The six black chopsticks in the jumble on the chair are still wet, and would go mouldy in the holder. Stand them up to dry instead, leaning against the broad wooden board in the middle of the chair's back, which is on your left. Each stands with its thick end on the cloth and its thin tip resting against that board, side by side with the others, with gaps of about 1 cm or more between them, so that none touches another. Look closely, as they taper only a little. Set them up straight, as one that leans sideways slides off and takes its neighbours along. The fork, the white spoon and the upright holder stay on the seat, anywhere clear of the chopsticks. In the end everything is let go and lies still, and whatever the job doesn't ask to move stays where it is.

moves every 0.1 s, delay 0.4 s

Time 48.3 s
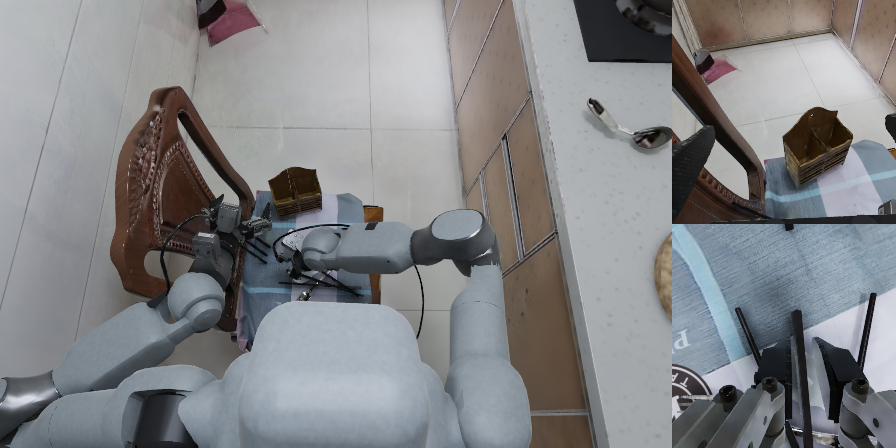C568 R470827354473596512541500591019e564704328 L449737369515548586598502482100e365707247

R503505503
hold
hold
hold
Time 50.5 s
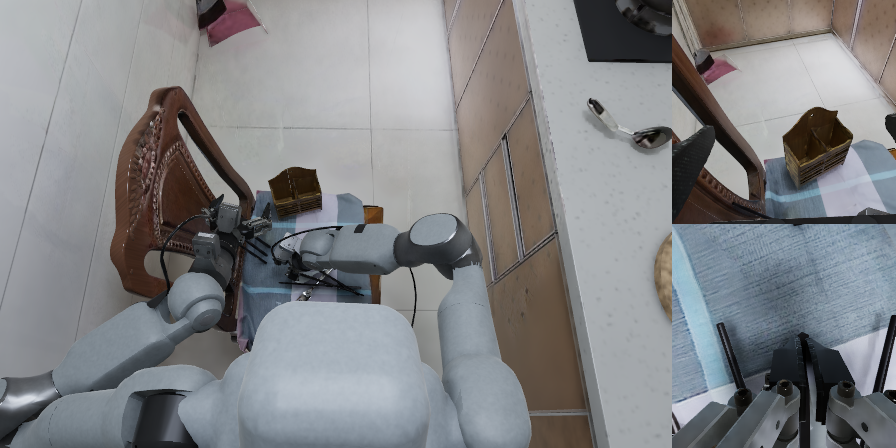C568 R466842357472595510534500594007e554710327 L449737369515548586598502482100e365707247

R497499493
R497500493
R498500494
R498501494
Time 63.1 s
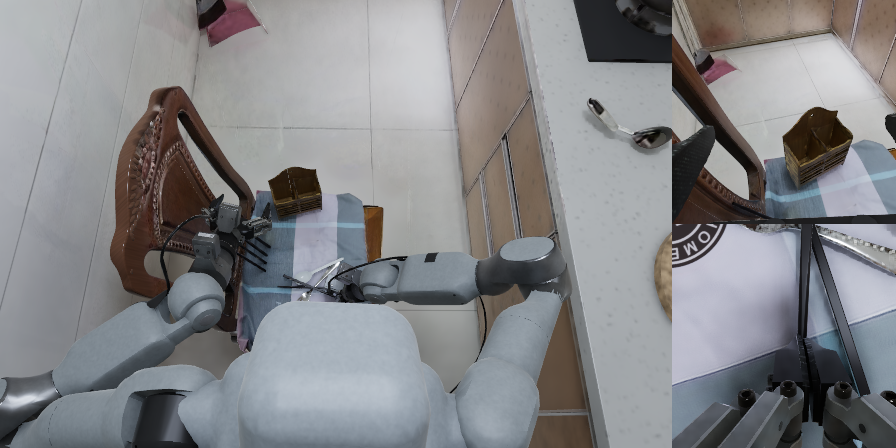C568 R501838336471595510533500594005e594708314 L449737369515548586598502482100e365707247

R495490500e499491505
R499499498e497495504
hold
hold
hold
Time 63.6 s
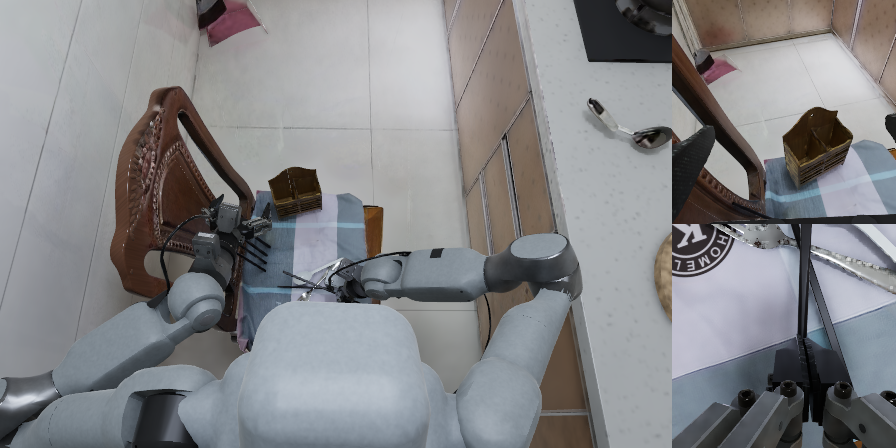C568 R502830336471595510534500594005e597704315 L449737369515548586598502482100e365707247

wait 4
R497489501496512502496
R495479502493523505496
R489473504492526508496
R486472504491526510496e511498492
R481470507492525510496e507495497
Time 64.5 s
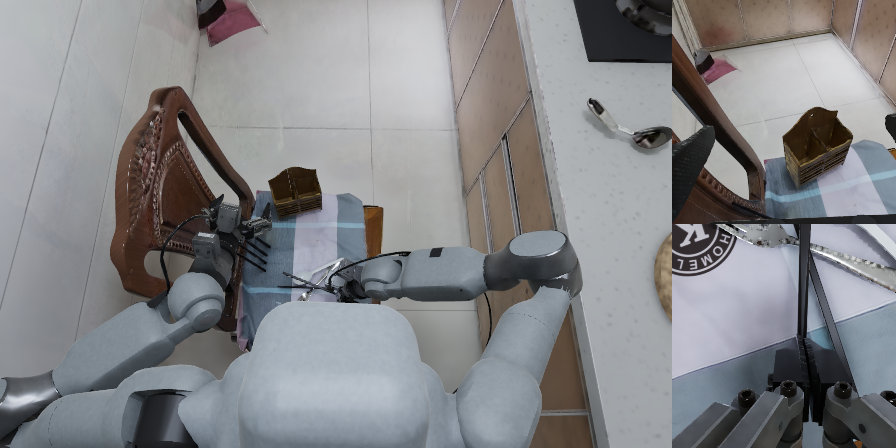C568 R502829336471595510537501593005e597703315 L449737369515548586598502482100e365707247

R481471510492524509496
R476471509490525510496
R476473509490525510496
R474473510489524510496
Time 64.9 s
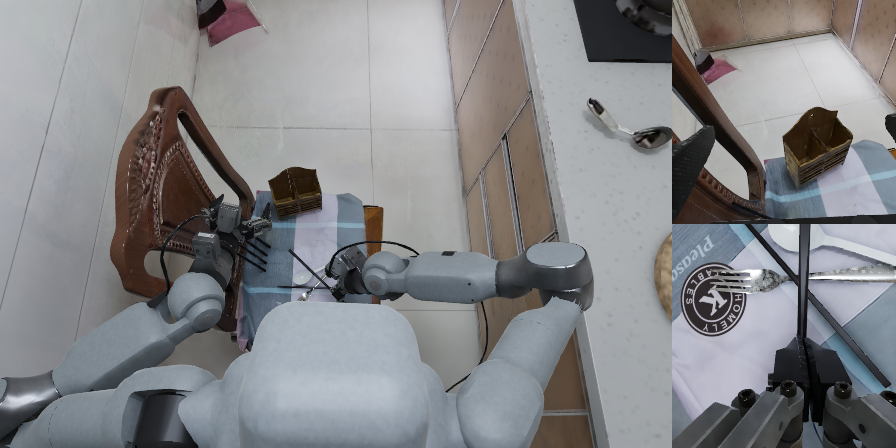C568 R497819336465593510568518571005e602705310 L449737369515548586598502482100e365707247

R473475509488524510496
R471477512488524510496
R470479510488523510496
R472481511487523509496
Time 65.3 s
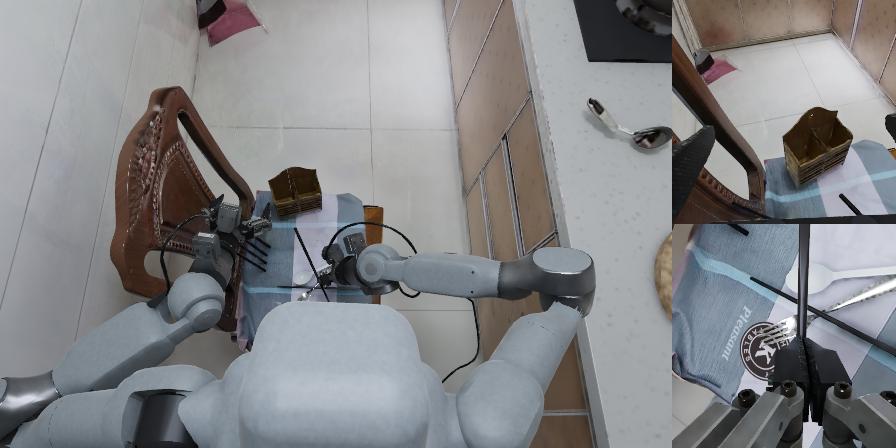C568 R488809339457590510585537537005e603708308 L449737369515548586598502482100e365707247

R473483511486523509496e486526493
R472486512486523510496e484530490
R472489509485523511496
R474491509484522510496
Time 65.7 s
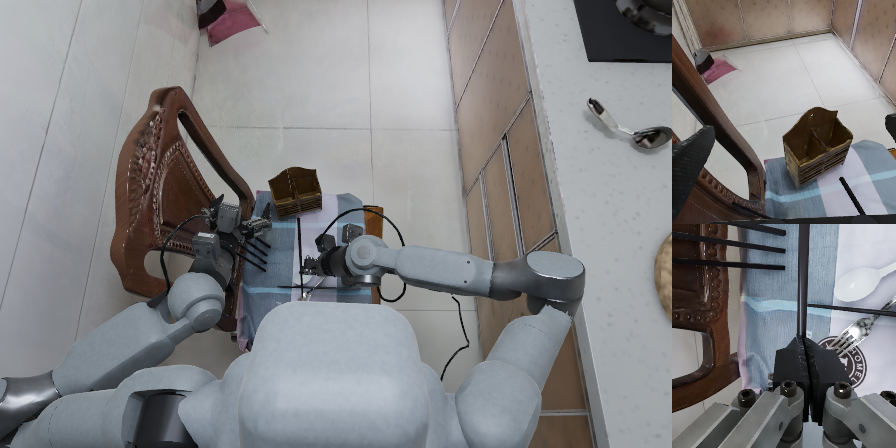C568 R475799341447585510584553492005e599715307 L449737369515548586598502482100e365707247

R475493509484522509496e477536483
R476496510483522509496e473542476
R476497507482522511496
R479500508482522510496
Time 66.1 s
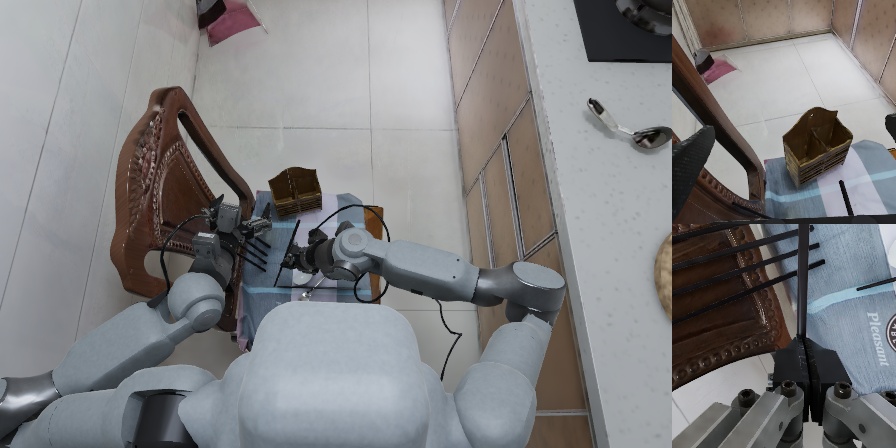C568 R462793343439579510567558453005e592726303 L449737369515548586598502482100e365707247

R480501507482521509496e467535471
R481503506481520510496e461538465
R481505505479521511496
R485508505479520510496
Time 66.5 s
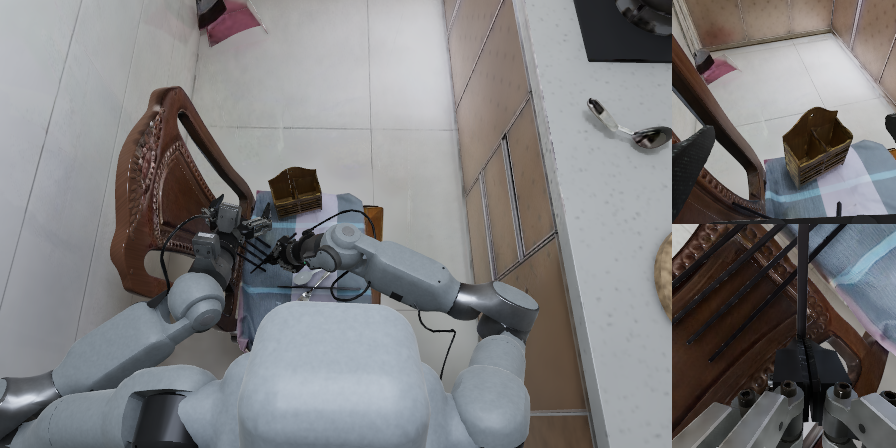C568 R453791345433574510544550425005e583738296 L449737369515548586598502482100e365707247

R485507505480519510496e459523467
R483512505482515510496e454523463
R479515503483513513496
R483522504491508507496
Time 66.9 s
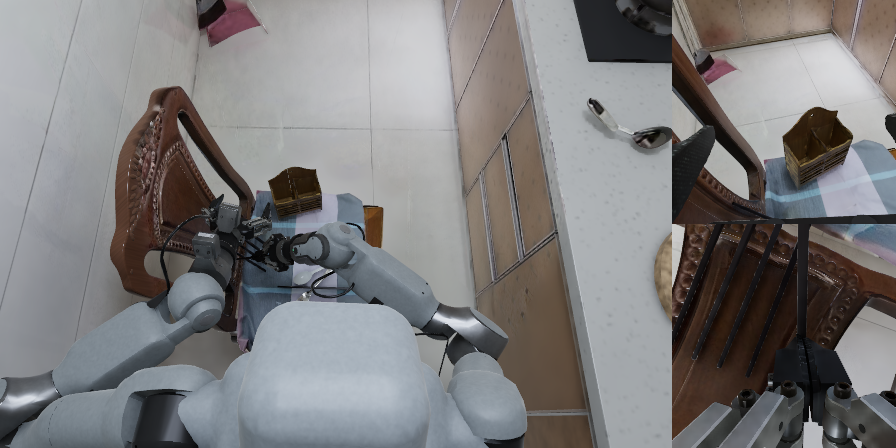C568 R443791347427567510513529405005e569750285 L449737369515548586598502482100e365707247

R486526502497503501496e471505487
R489519501e478503492
R494515499
R501510502499500500514
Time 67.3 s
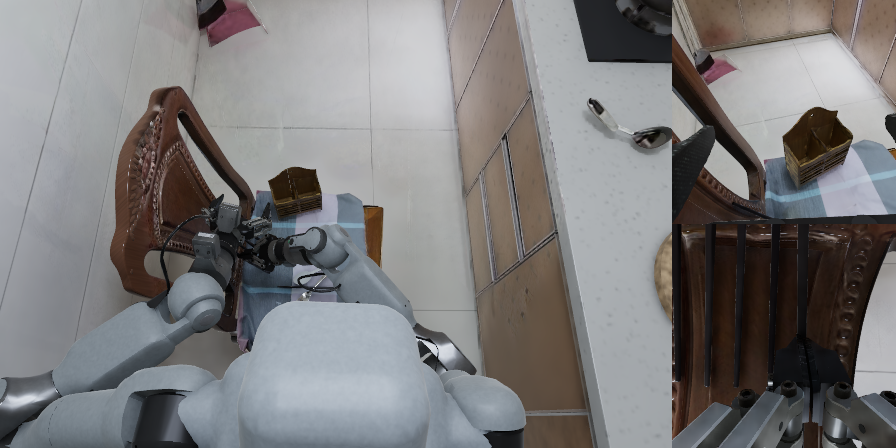C568 R434794348419558510492506401005e554757274 L449737369515548586598502482100e365707247

R501505501500500500513
R501501502500500500510
hold
hold
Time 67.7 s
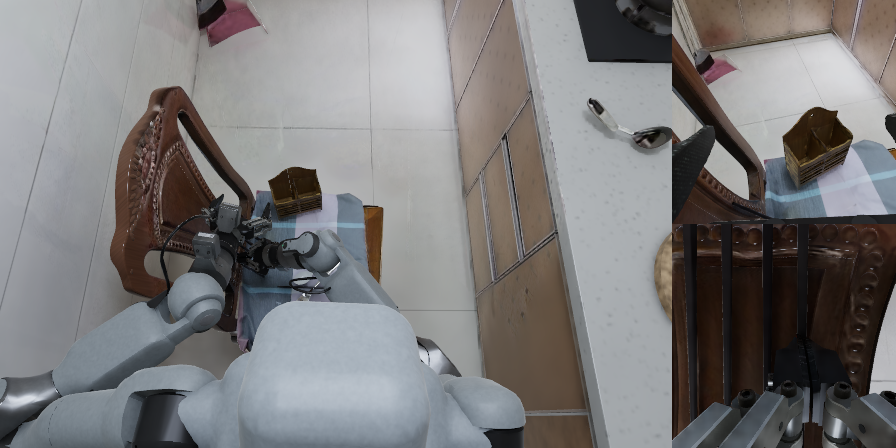C568 R430801348419558510491504401006e548758271 L449737369515548586598502482100e365707247

R501502500
hold
hold
hold
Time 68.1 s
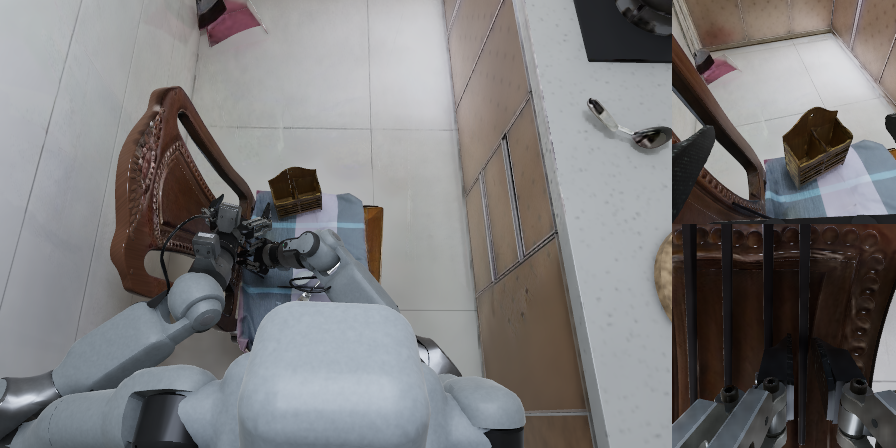C568 R430801348419558510491504401016e548757271 L449737369515548586598502482100e365707247

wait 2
R509497499
R517494498
R520492498508494496500
R517491498516488493500e517499503
R514491498520484491500e518496510
R511491497520482490500
R512493498521481489500
R512492498521480490500
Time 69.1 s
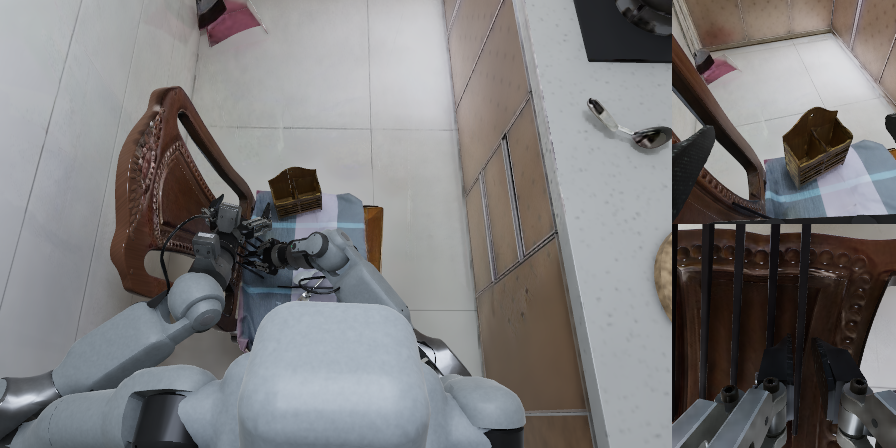C568 R439800348422561510500516401016e555757272 L449737369515548586598502482100e365707247

R513495497519479490506
R514495498519479490506
R515496498519478490505e525482525
R515497497518478490500e524480525
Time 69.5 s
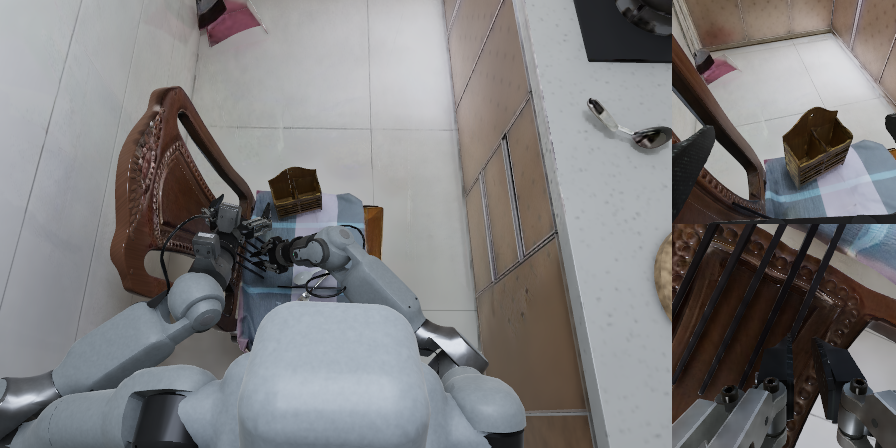C568 R444798347428569509530542414016e564754279 L449737369515548586598502482100e365707247

R517498498518478490500
R517498496517477490500
R519500496516477490500
R520501497516476490500
